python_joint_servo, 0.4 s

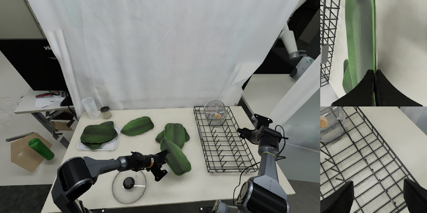R joints -36 79 -66 1 47 -2, 303 -498 274, 48 -30 -82, -53 -85 -1, 62. L joints -54 101 -51 86 -6 13, 248 -64 126, 31 -62 -72, -31 65 -70, 2. Camera -98 -7 913, 70 -3 -72, -2 -100 3
right.servo_j([-0.629, 1.377, -1.150, 0.021, 0.821, -0.031])
right.gripper.move(0.062)
left.servo_j([-0.939, 1.754, -0.885, 1.493, -0.109, 0.235])
left.gripper.move(0.002)

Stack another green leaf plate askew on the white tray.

left.servo_j([-0.874, 1.629, -0.797, 1.167, 0.283, 0.130])
left.gripper.move(0.000)
